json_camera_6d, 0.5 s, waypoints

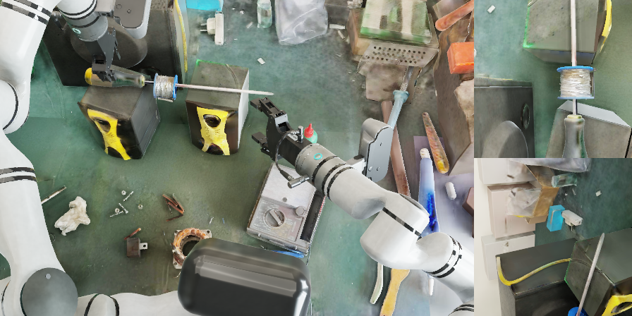R 39 -61 968, -53 -47 70, 5 81 58, 63. L -225 -168 1021, 4 30 95, -10 95 -29, 37. Camera 1106, 0 -45 -89
{"right": {"position": [0.039, -0.061, 0.968], "rotation": [0.845, -0.347, 0.408, 0.053, 0.812, 0.581], "gripper": 0.063}, "left": {"position": [-0.225, -0.168, 1.021], "rotation": [0.995, 0.081, -0.063, -0.096, 0.951, -0.294], "gripper": 0.037}}

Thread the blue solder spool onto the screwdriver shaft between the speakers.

{"right": {"position": [0.039, -0.061, 0.968], "rotation": [0.844, -0.347, 0.408, 0.053, 0.812, 0.581], "gripper": 0.064}, "left": {"position": [-0.240, -0.166, 1.003], "rotation": [0.995, 0.077, -0.061, -0.091, 0.950, -0.297], "gripper": 0.038}}
